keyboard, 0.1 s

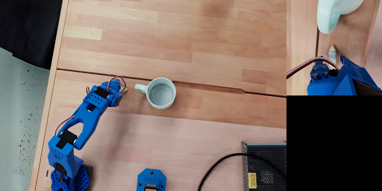R -140 833 111, 8 99 15, 0 15 -99, 36. Camera 853, -8 99 12, 100 8 0

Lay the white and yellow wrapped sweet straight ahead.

> f1 w1 x1
